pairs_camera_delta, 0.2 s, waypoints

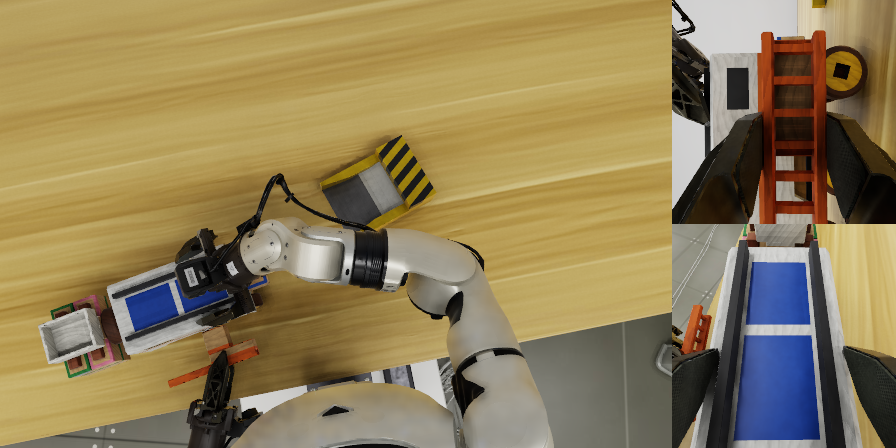R -186 85 729, -73 38 57, -36 -92 14, 79. L -158 191 797, 18 -97 19, -1 19 98, 31. Camera 894, 0 -20 -98

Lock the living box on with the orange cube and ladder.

R: rotation rx=+0.1 ry=-0.1 rz=+0.0 grip=+1 | L: position x=-1 y=-2 z=+0 rotation rx=-0.2 ry=+0.3 rz=-0.2 grip=-31
